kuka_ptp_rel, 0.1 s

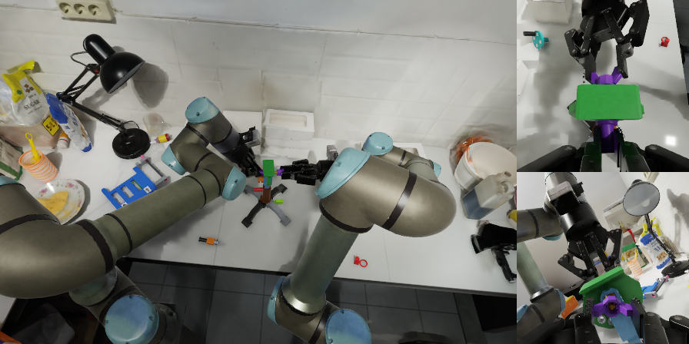R joints 63 -65 102 -36 -34 -333, 464 -105 228, -11 99 1, 88 10 -46, 42. L joints 55 -89 114 -134 -112 -134, 455 -16 234, 2 -49 -87, -100 -9 3, 15. Camera -96 -38 1053, 56 2 -83, 6 -100 2

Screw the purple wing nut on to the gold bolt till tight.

R: PTP_REL {A1 0.11, A2 -0.03, A3 0.04, A4 -0.01, A5 0.10, A6 0.00}
R: GRIP(1.6)
L: GRIP(0.0)
